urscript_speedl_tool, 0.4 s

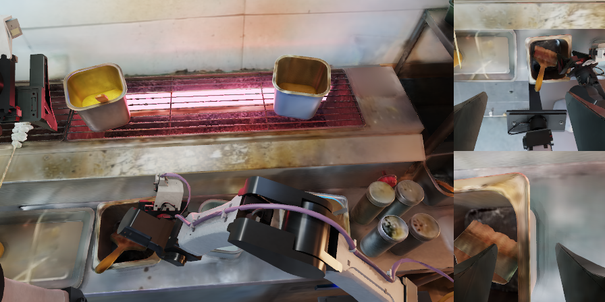R -177 770 295, -31 67 67, 94 31 13, 64. L -329 397 323, -1 89 46, 100 -2 6, 87. Camera 850, 0 83 56, 100 0 0

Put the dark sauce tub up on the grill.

speedl(in_tool([-0.009, 0.001, 0.009, 0.00, 0.00, 0.00]), a=5) # right
rq_move(66) # right
speedl(in_tool([0.000, 0.000, 0.000, 0.00, 0.00, 0.00]), a=5) # left
rq_move(0) # left
